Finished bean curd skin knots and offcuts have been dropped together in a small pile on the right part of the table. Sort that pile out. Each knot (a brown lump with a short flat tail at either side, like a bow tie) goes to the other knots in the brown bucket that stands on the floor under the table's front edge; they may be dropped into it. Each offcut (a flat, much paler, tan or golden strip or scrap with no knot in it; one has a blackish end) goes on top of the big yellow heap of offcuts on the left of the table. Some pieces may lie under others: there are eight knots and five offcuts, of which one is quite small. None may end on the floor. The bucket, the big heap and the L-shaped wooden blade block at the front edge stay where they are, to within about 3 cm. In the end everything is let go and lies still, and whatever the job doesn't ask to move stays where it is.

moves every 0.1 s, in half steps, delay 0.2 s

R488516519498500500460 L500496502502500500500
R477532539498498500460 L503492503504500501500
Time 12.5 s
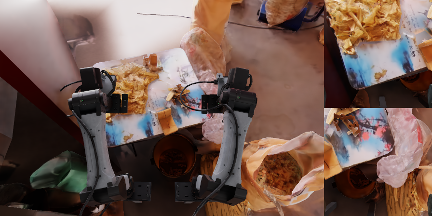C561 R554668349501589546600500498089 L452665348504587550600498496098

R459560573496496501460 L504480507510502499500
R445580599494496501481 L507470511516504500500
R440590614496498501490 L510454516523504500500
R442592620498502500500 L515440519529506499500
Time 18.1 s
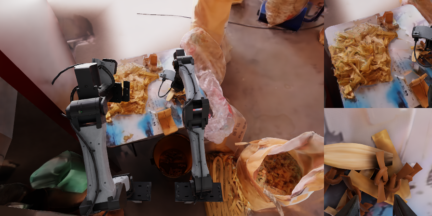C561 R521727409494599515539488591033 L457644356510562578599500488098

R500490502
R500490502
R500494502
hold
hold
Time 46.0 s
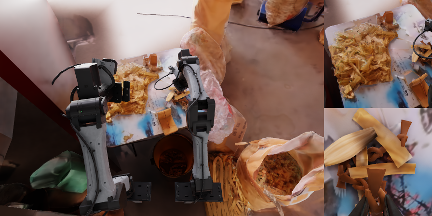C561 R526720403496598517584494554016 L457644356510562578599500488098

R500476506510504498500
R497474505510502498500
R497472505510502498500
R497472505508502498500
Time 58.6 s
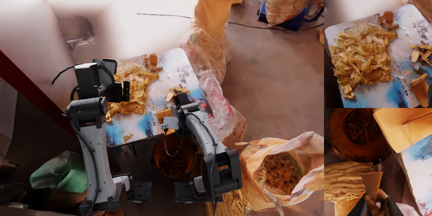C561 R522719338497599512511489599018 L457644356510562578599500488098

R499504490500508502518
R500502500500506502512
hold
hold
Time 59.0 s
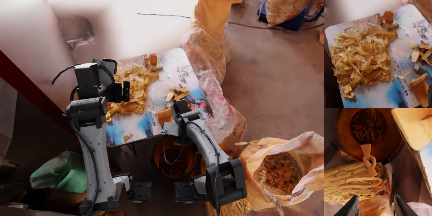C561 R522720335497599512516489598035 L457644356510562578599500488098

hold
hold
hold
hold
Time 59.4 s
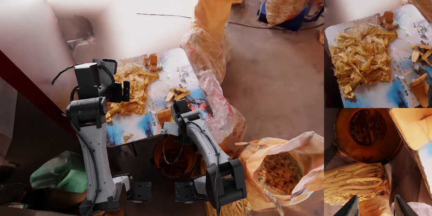C561 R522720335497599512517488598035 L457644356510562578599500488098

hold
hold
R502492524498502500496
R505486550496506499500
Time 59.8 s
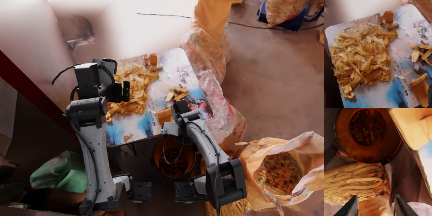C561 R522720335496599512517489598035 L457644356510562578599500488098

R511480600493512498500
R514476635493516498500
R518486650491518498500
R519496648489518499500
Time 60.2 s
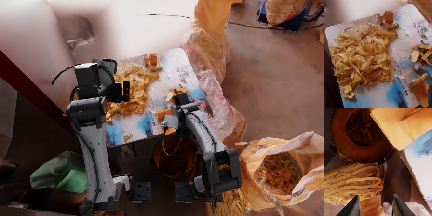C561 R523718348498599510523491597032 L457644356510562578599500488098

R522512641487518497500
R520522635485518498500
R520536619483518498500
R520546602483518498500
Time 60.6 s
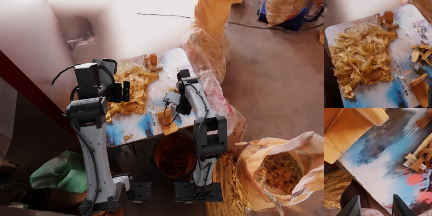C561 R526719375499600508533493594032 L457644356510562578599500488098

R516544564483514498500
R513538534485510498500
R507522504487506497500
R505510495491504498500
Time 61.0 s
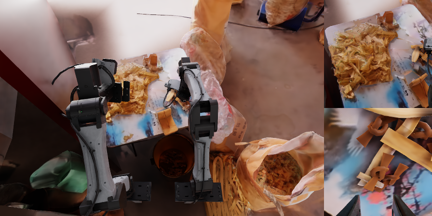C561 R528726392500600504540496592032 L457644356510562578599500488098

R506506492493502498500
R505506495494502500500
R505506495494502500500
R505506495494502500500
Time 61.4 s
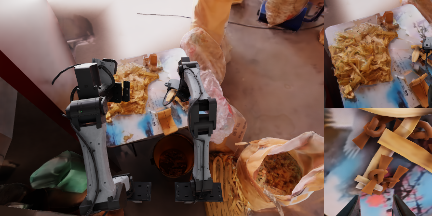C561 R528727392500600502541498591032 L457644356510562578599500488098

R505508497
R503508497
R503506497
hold
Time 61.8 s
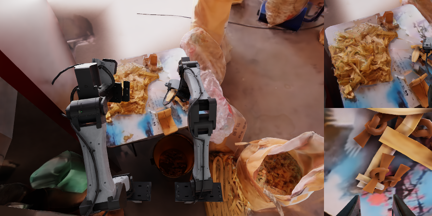C561 R529727391500600500542500591032 L457644356510562578599500488098

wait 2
R501510504502502500500
R501524506502506500500
R502546508502510500500
R503568505500512500500
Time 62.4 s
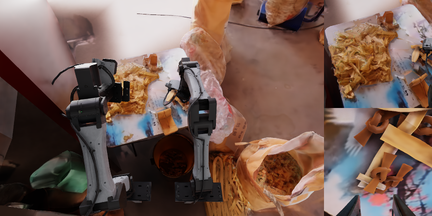C561 R529728391500600500543500590032 L457644356510562578599500488098

R503572505500508500500
R502568508
R500548508
R498534509
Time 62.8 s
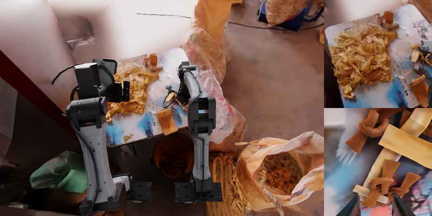C561 R530737390500600498547502588032 L457644356510562578599500488098

R498522507504502499495
R499518504502502500495
R499516502502500500493
R500516500500500500493
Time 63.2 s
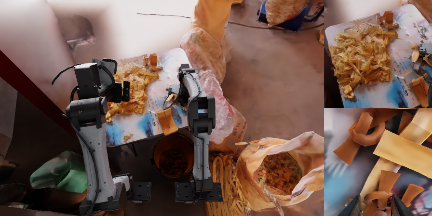C561 R530739392500600500547500588027 L457644356510562578599500488098

R500516498500500500493
R499514496500500498493
R499494496504500499493
R499476496508500500493
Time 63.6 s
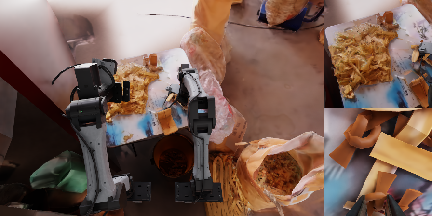C561 R529740392500600501548499588019 L457644356510562578599500488098

R497442495517498502493
R494412493523498502494
R490384492528498503495
R484364502536500503495
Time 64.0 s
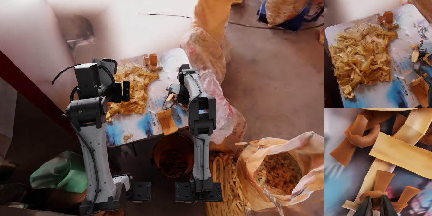C561 R530738390500600503548497588008 L457644356510562578599500488098

R483378506534500504495
R482406503528500503500
R482442503519498501500
R484466500513498501500
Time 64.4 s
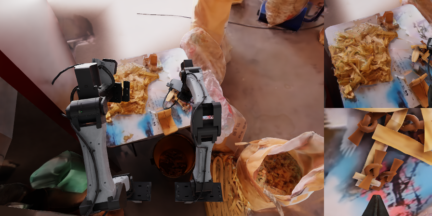C561 R529721390498599517549486586000 L457644356510562578599500488098

R488472501511498501506
R489470505511498501500
R489466507511498501500
R489464507513498501500
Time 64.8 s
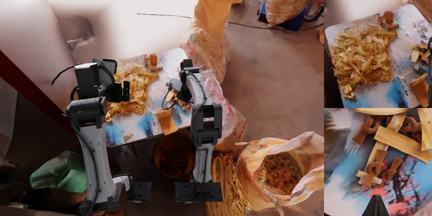C561 R529721389498599516549486586000 L457644356510562578599500488098

R489466507511498501500
R491474506508498500500
R497490503
hold
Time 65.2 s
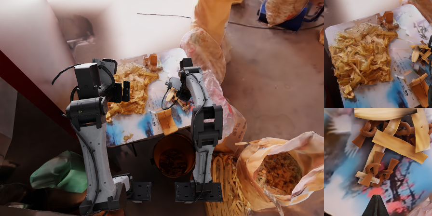C561 R527717390498598521548483586000 L457644356510562578599500488098

R502504501
R502504501
R502502501
R502504501
R502504501
R502502501
R502502501
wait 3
R500504502
R500504500
R502506500
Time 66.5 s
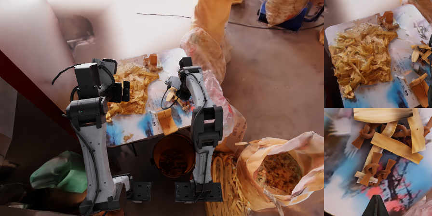C561 R527716390498598522548482586000 L457644356510562578599500488098

R501508498
R500508498
R507534496482514501531
R515560492465526499531
R516568490458532498519
